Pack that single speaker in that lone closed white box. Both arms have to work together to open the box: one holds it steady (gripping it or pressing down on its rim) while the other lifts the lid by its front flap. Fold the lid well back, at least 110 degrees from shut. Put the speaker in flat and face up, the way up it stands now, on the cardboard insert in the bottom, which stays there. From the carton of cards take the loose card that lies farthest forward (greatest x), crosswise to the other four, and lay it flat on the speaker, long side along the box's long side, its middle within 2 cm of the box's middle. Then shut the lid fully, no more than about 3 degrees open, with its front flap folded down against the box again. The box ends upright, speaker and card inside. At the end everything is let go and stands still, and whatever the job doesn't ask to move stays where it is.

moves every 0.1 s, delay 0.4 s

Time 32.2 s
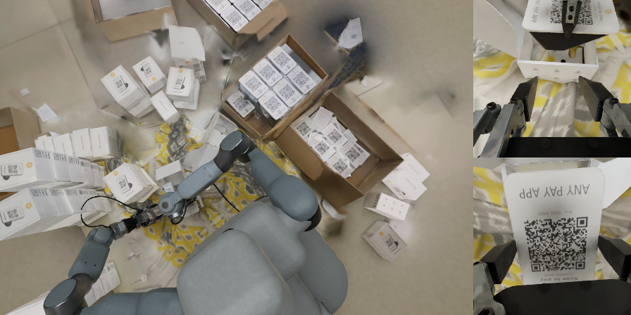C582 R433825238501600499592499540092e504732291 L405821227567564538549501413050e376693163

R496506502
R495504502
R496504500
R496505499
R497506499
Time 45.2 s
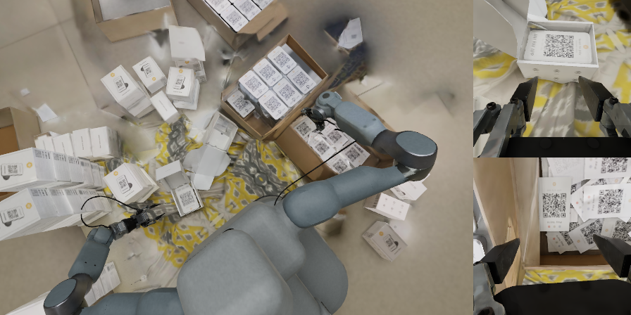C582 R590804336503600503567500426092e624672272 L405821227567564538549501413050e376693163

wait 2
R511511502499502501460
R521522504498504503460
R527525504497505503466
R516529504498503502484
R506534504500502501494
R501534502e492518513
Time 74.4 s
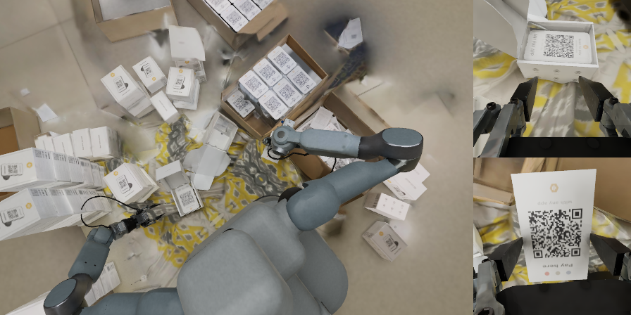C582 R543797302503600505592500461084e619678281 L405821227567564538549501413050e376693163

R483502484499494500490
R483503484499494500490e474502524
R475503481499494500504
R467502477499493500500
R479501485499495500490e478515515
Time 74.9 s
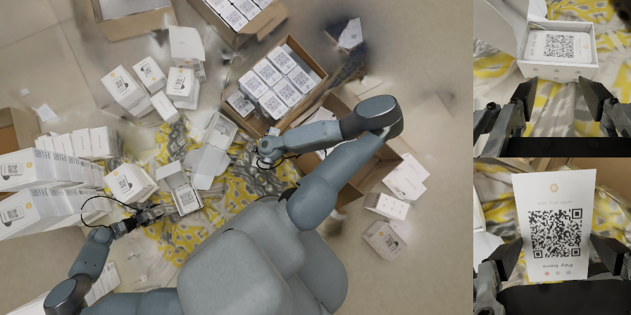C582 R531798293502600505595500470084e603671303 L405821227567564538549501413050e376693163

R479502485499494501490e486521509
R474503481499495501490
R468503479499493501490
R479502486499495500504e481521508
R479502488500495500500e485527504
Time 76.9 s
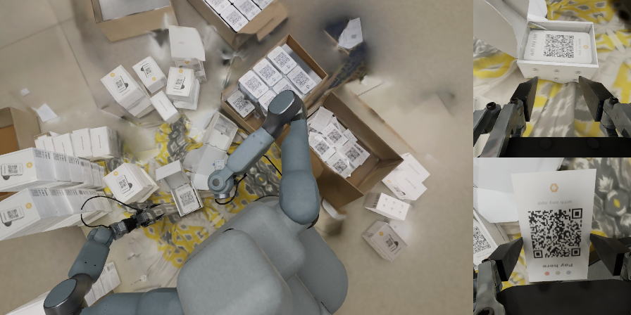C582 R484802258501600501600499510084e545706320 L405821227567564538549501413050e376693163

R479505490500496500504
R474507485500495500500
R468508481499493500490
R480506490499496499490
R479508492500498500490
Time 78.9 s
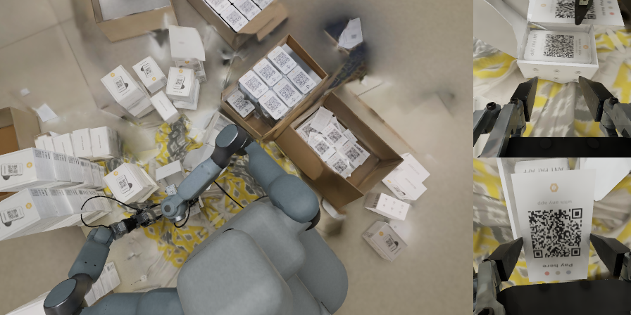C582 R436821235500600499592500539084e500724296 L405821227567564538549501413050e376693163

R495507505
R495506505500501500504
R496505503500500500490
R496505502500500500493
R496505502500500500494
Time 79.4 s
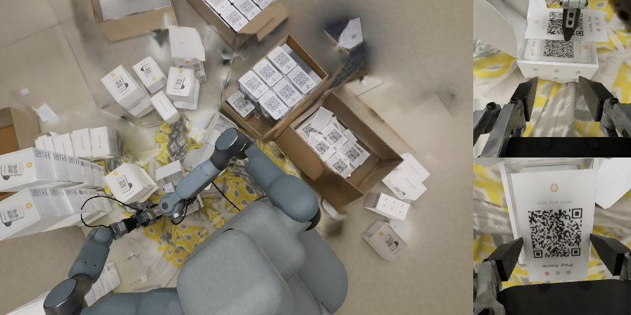C582 R433827237501600499592500540084e500727293 L405821227567564538549501413050e376693163

R497505502500500500493
R498503501e503505497
Re503505498
hold
hold
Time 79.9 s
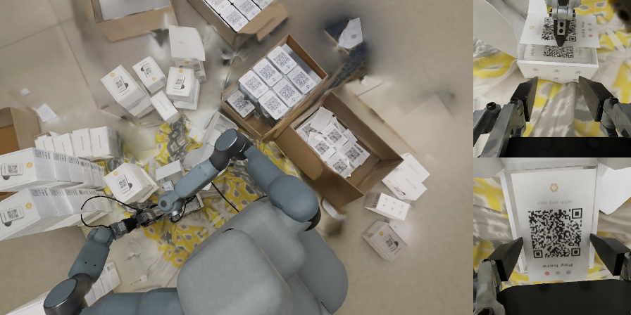C582 R432829239501600499592500539084e500727292 L405821227567564538549501413050e376693163

hold
R500507501
R500513501
R500515500
R501509499
R500507499
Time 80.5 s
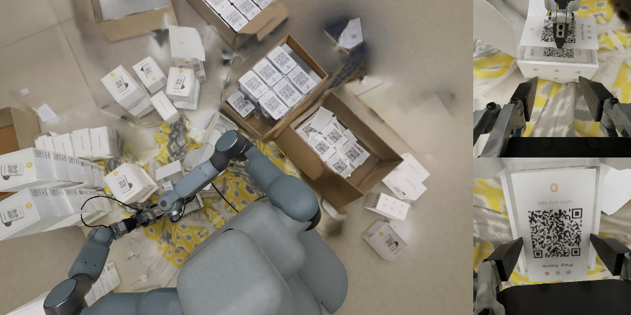C582 R431830239501600499592500539084e500729291 L405821227567564538549501413050e376693163

R499507499
R500508499
R501508499
R501508499
R500507499
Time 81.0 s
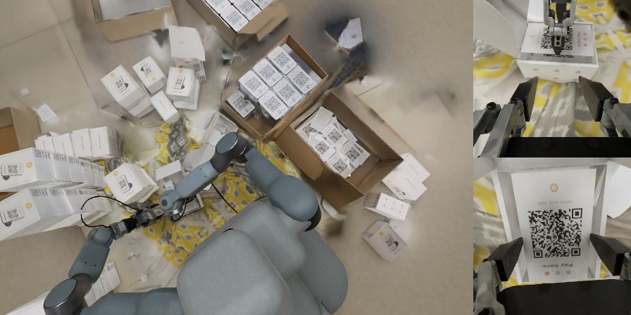C582 R431835240501600499592500539084e501730290 L405821227567564538549501413050e376693163

R500505499e503506495
R500503499e503506496
R501501498
hold
hold
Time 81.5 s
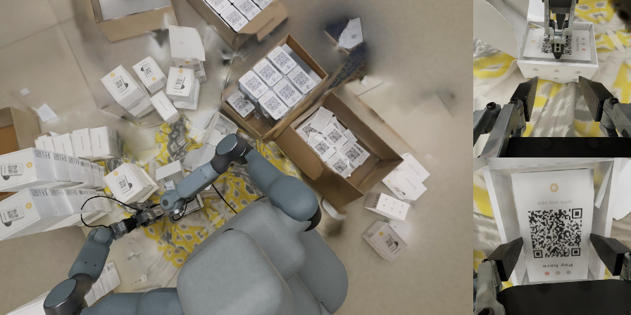C582 R431839240501600500592500539084e501731289 L405821227567564538549501413050e376693163

R500501501500500500514
R500501500500500500509
R500500500500500500506
hold
hold
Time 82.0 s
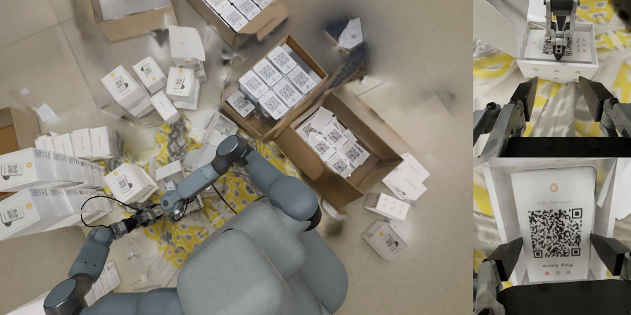C582 R431839239501600499592500540085e502733288 L405821227567564538549501413050e376693163

hold
R500487500
R500475500
R498465498
R499461495
R502457491500500501488
R504454489500500501488
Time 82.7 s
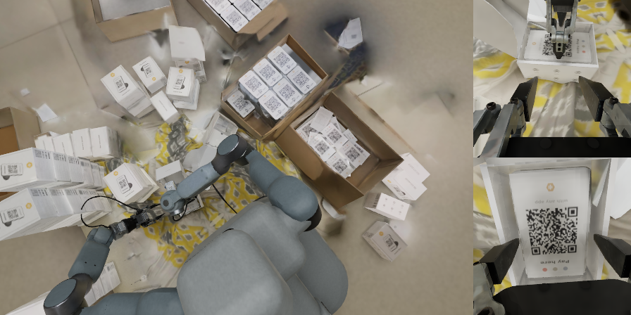C582 R432837239501600499592499539093e502732289 L405821227567564538549501413050e376693163

R505453487499499501491
R505452487
R502471492e493483509
R499489496e494489505
hold
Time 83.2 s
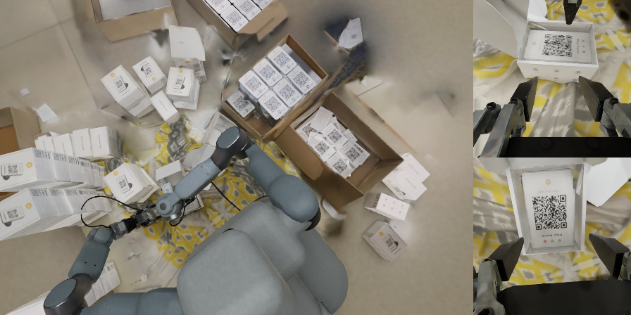C582 R434817236501600500592499539082e501726294 L405821227567564538549501413050e376693163

hold
hold
hold
hold
hold
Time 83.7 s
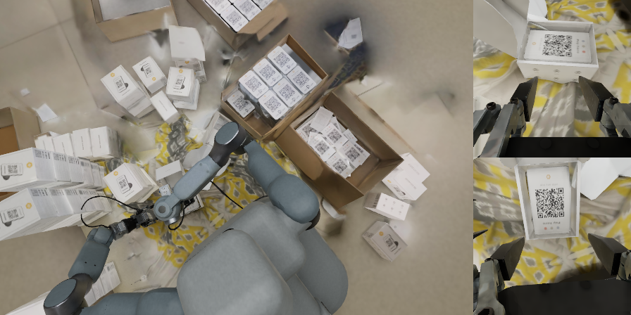C582 R435807234501600499592500539081e499720298 L405821227567564538549501413050e376693163

hold
R493484516501500501494
R487469532502500501494
R481460544503501502490
R481460543503501502493e498465520
R483469538502500501487e499468517
R484477537503500501490
R486483535502501501493
R491489523
R491495525
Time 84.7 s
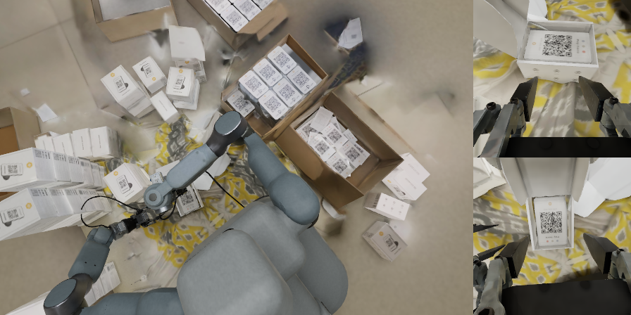C582 R429792249499600502592500540069e499710304 L405821227567564538549501413050e376693163

R489498530
R485498539
R490498526
R491506524
R489513528
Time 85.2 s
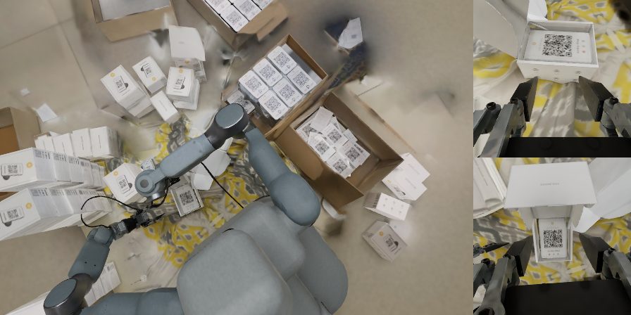C582 R423786261498600504591500541060e500704308 L405821227567564538549501413050e376693163

R489517534
R495512521
R496518519
R493525521
R494530526
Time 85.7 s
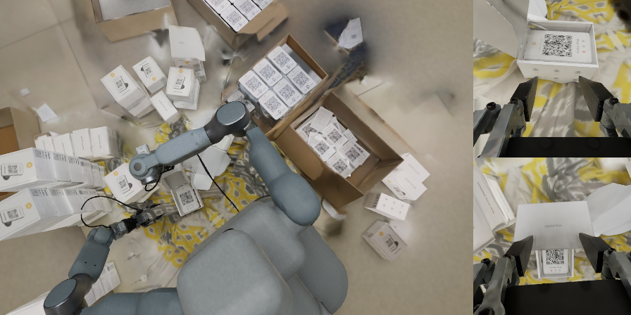C582 R416788275497600504591501540060e500702309 L405821227567564538549501413050e376693163

R497520517e500514493
R499524510e500518491
R498532505
R500528505
R505517498
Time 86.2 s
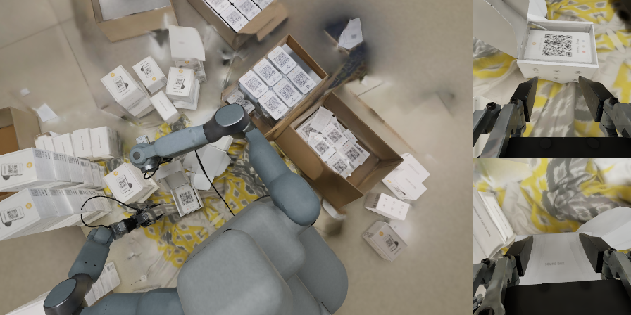C582 R412797286498600504592501540060e500705308 L405821227567564538549501413050e376693163

R506511490
R510499478
R513488470
R514483467e507504502
R514484467e505504501
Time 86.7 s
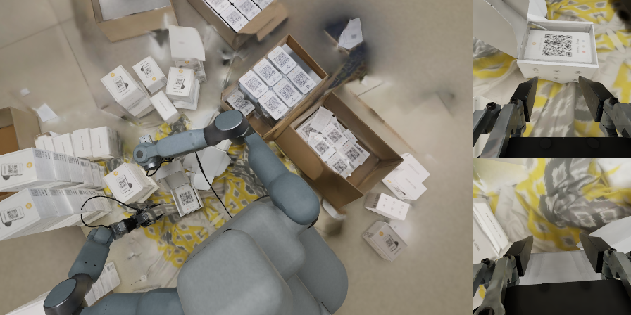C582 R412808287498600504592500539060e500711305 L405821227567564538549501413050e376693163

R511489474
R512493473
R514495470
R513497472
R513500471e496498499
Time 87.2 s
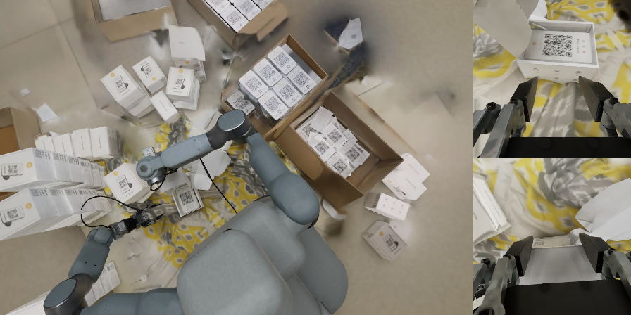C582 R418802273498600504592500539060e502712305 L405821227567564538549501413050e376693163

R515503468e494498498
R513502471
R512505472
R513509470
R514510471
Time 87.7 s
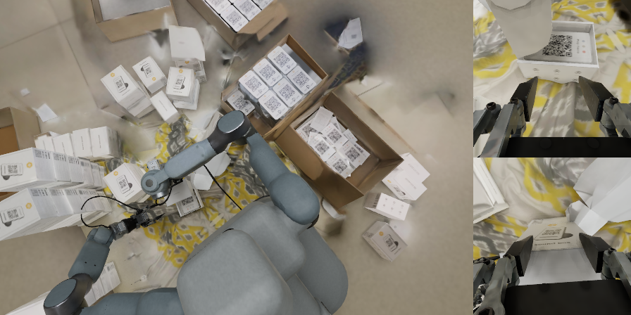C582 R424800259498600504592500538060e501713305 L405821227567564538549501413050e376693163

R513514473e493504492
R513518473e492505491
R512516476
R511520477
R510525477
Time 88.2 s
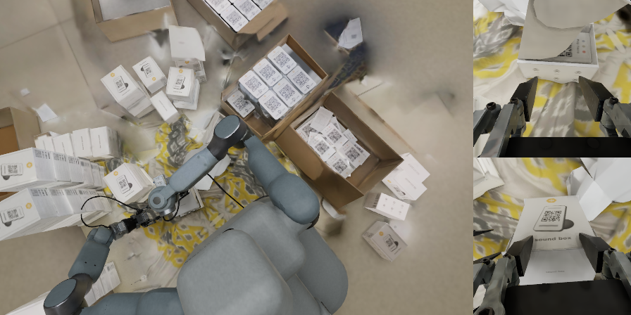C582 R430803245498600504592501539060e499716301 L405821227567564538549501413050e376693163

R510524480
R509526484
R507530485
R508528486
R509530487
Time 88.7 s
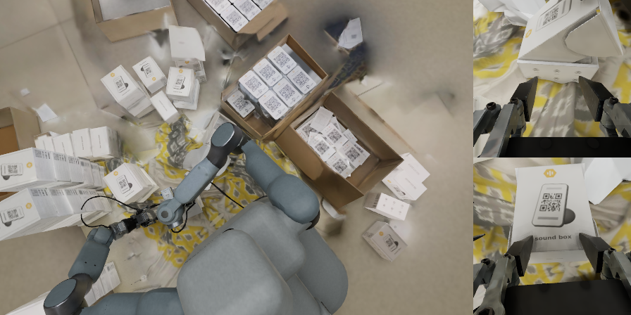C582 R435812233498600504592501540060e497720296 L405821227567564538549501413050e376693163

R505534490
R505524493
R504518495
R500518498
R501498501
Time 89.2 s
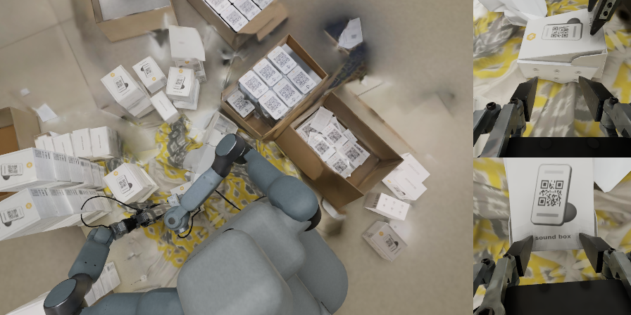C582 R437826227497600505592501540060e500731288 L405821227567564538549501413050e376693163

R500473504
R495459508
R495459509
R497476506
R498492503e495491507
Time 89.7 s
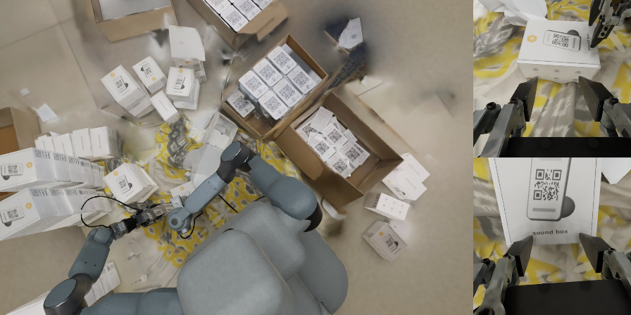C582 R439830226499600504592499540060e505738283 L405821227567564538549501413050e376693163

R501500502e496494504
R500500503
hold
hold
hold
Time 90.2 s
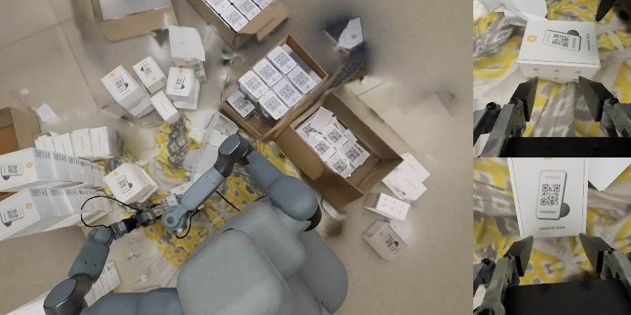C582 R438818228498600504592500539060e503733288 L405821227567564538549501413050e376693163

hold
hold
hold
hold
hold
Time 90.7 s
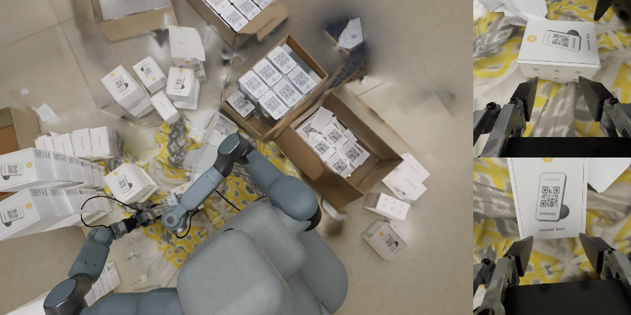C582 R438818228498600504592500539060e502732289 L405821227567564538549501413050e376693163

hold
hold
hold
hold
hold
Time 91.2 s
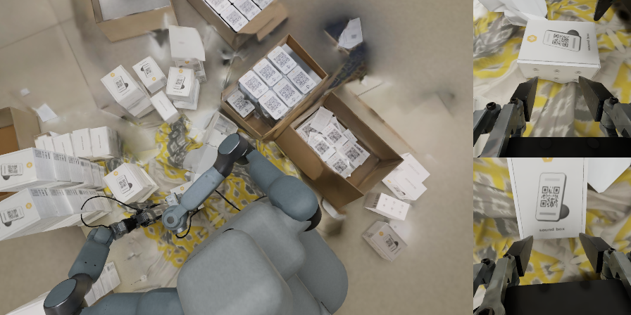C582 R438818228498600504592500539060e502732289 L405821227567564538549501413050e376693163

done
